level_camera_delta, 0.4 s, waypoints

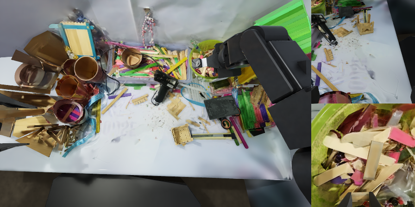R 221 490 275, 7 96 29, -12 -28 95, 15. L -310 384 54, 94 35 -1, -1 0 -100, 86. Camera 603, 1 96 27, 100 -1 0

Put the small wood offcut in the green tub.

R500498501500500500497 L500500500500500500501
